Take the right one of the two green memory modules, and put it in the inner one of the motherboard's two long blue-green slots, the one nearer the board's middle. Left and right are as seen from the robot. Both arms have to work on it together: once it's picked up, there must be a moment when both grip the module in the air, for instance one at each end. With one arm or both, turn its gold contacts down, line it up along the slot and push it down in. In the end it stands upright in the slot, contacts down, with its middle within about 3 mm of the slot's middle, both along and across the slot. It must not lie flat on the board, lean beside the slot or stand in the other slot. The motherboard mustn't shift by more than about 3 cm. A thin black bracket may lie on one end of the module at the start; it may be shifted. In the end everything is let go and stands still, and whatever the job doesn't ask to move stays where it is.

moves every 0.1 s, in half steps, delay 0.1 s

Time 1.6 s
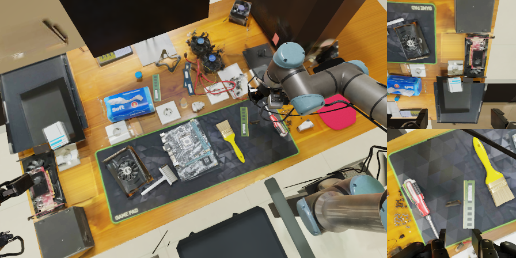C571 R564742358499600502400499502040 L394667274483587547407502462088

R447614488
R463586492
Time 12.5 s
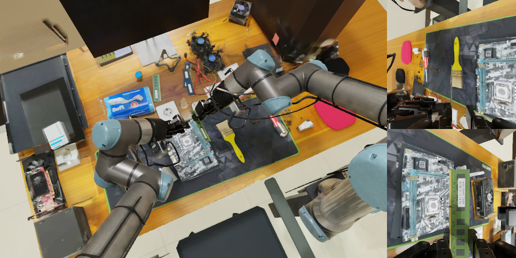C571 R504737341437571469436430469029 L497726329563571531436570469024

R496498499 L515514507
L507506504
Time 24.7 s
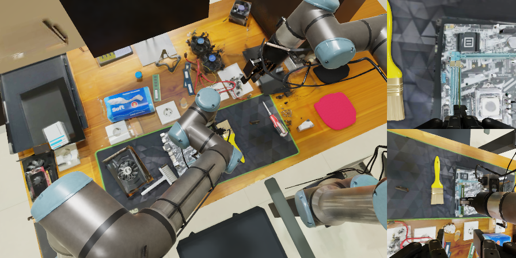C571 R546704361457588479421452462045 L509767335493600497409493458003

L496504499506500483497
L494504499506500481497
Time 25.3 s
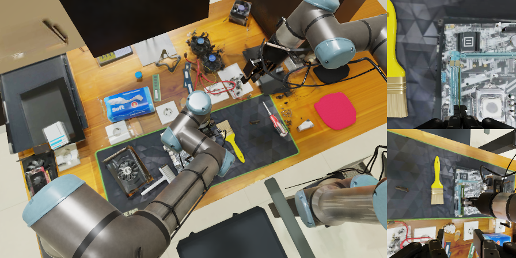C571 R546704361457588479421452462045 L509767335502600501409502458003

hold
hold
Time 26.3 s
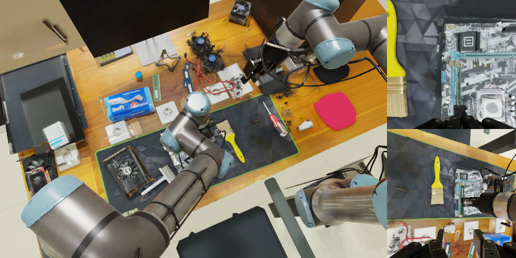C571 R546704361457588479421452462045 L509767335503600502409503458005

L498500498500500500507
hold
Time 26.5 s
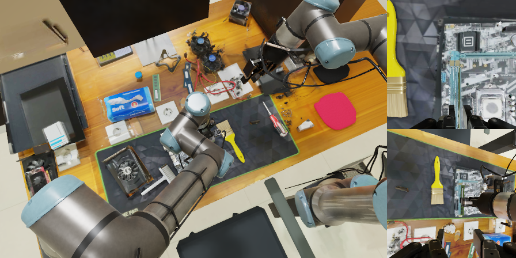C571 R546704361457588479421452462045 L509767335503600502409503458015

hold
hold
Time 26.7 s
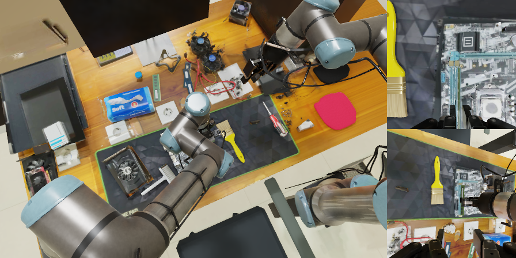C571 R546704361457588479421452462045 L509767335503600502409503458014

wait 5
L500480500
L500458500
L494410511500500500504
L489368524
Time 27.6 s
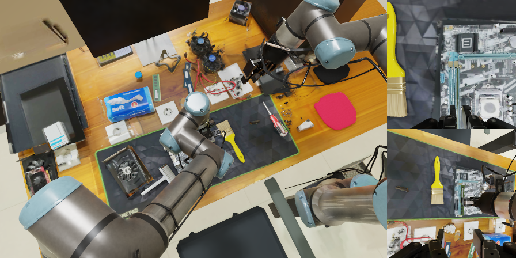C571 R546704361457588479421452462045 L509765335503600501409503458014

L482354535500500500509
L478352542500500500509
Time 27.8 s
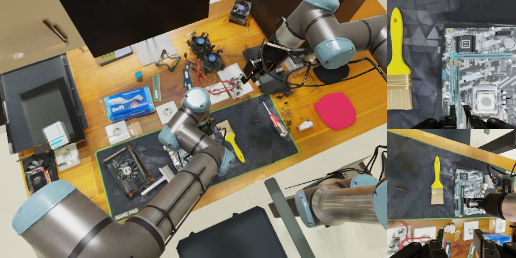C571 R546704361457588479421452462045 L508758336503600501409503458014

L479378538500500500509
L483406531500500500506
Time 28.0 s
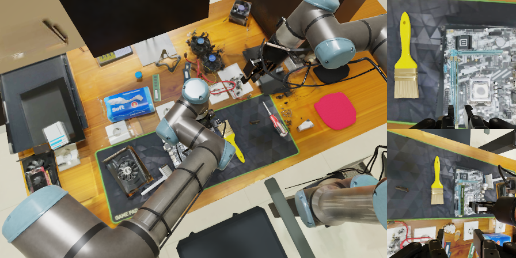C571 R546704361457588479421452462045 L507749338503600501409503458019

L489438522
L493462513
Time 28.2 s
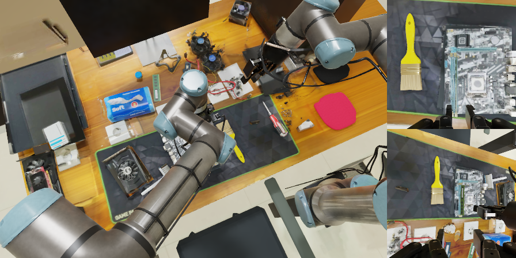C571 R546704361457588479421452462045 L506743340502600501409503458023

L496480507
L497488503
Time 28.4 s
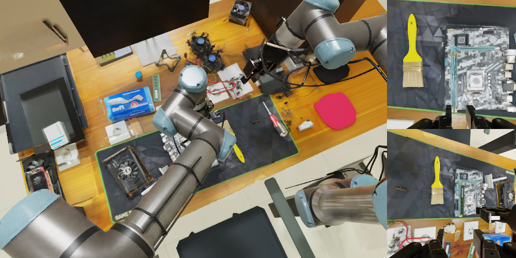C571 R546704361457588479421452462045 L505741341502600501409503458024

L499494504
L500496502
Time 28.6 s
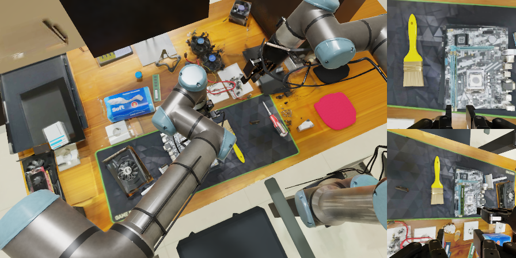C571 R546704361457588479421452462045 L505740341502600501409503458024

hold
hold
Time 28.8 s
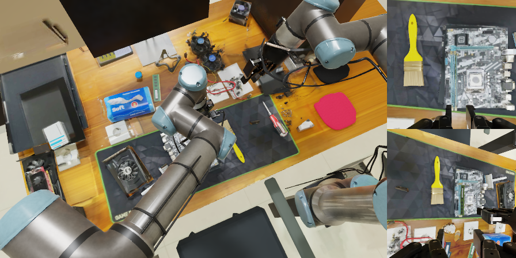C571 R546704361457588479421452462045 L505740342502600501409503458024

hold
hold
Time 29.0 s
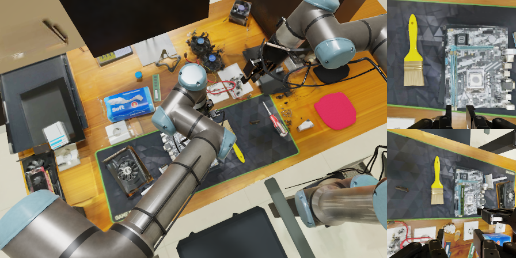C571 R546704361457588479421452462045 L505740342503600501409503458024

hold
hold
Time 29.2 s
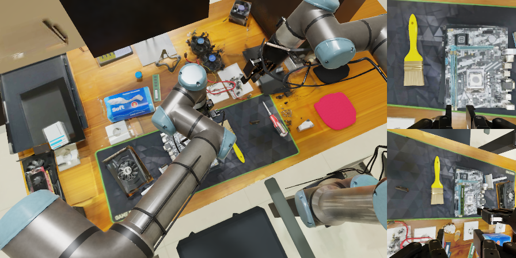C571 R546704361457588479421452462045 L505740342503600501409503458024

hold
hold
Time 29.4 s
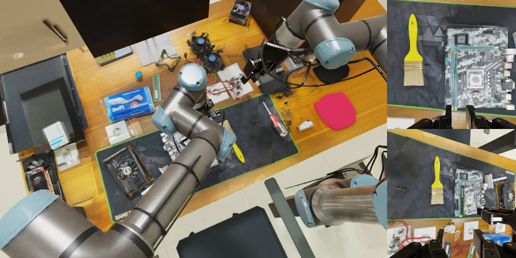C571 R546704361457588479421452462045 L505740342503600501409503458024

hold
hold
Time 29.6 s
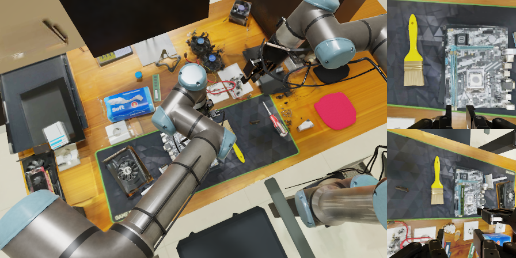C571 R546704361457588479421452462045 L505740342503600501409503458024

hold
hold
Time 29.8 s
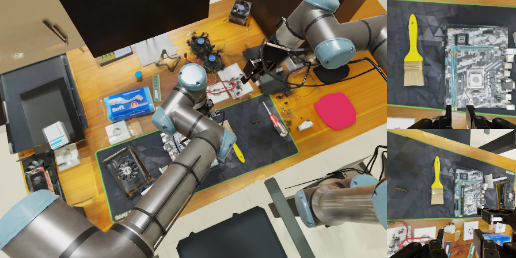C571 R546704361457588479421452462045 L505739342503600501409503458024

hold
hold
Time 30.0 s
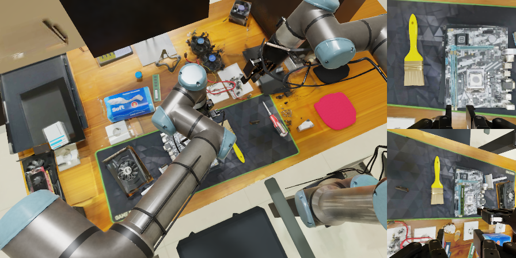C571 R546704361457588479421452462045 L505739342503600501409503458024

done
